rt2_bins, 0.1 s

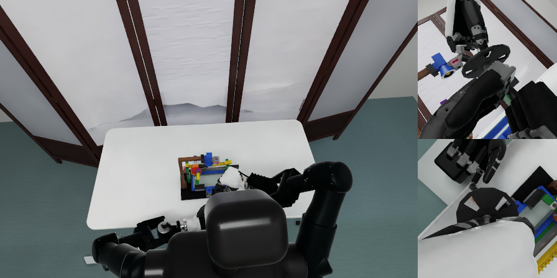R 323 -39 183, -14 20 -97, 70 72 5, 7, tips -18 145 183, -14 174 188, -25 143 149, -46 148 144, -68 151 138. L 281 -9 141, 74 -48 48, -9 -76 -64, 21, tips 45 120 189, 45 182 194, 49 130 149, 69 134 140, 89 138 129. Camera -104 41 1182, 57 -2 -82, -4 -100 -1

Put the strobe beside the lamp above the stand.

0 128 128 128 128 128 128 255 128 128 128 128 128 128 128 128 128 128 128 128 128 128 128 129 127 129 114 149 132 184 128 128 128 128 128 128 128 128 128 128 128 128 128 128 128
